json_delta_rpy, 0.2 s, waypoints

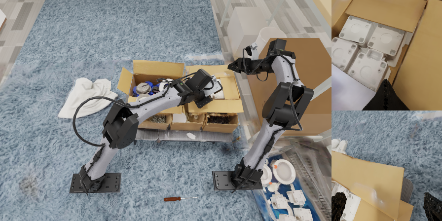R 514 -352 152, 48 58 -65, 31 -81 -49, 94. L 354 -190 134, 35 -59 -72, -91 -41 -11, 0. Camera -93 24 845, 47 -3 -88, -2 -100 2

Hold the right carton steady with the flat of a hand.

{"right": {"position": {"x": 19.4, "y": 7.8, "z": -22.1}, "rotation": {"roll": 7.0, "pitch": 10.6, "yaw": -9.1}, "grip": 1.00}, "left": {"position": {"x": -1.2, "y": -8.1, "z": -2.5}, "rotation": {"roll": -0.7, "pitch": -0.4, "yaw": -0.3}}}
